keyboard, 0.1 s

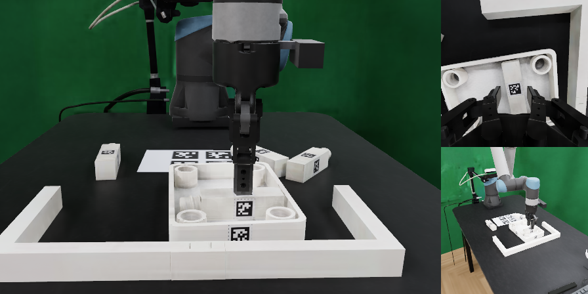R 30 171 491, 0 100 1, -5 1 -100, 42. Camera 232, 0 27 96, 100 -1 0

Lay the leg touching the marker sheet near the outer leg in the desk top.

> r2 e1 z6
